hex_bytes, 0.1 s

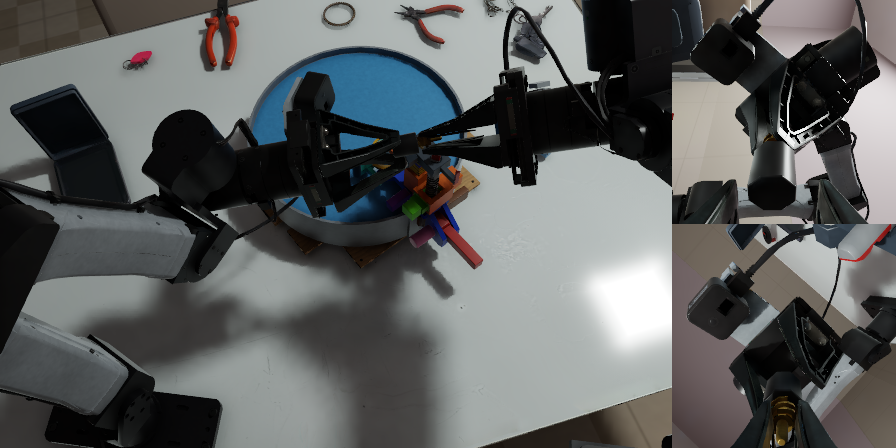R 63 484 346, -95 30 7, 16 68 -72, 13. L 16 489 337, 99 -13 7, -13 -99 3, 38. Camera 737, -6 88 47, 100 7 0

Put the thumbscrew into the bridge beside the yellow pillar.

800800800800800800FFF80480381A8008008009A1
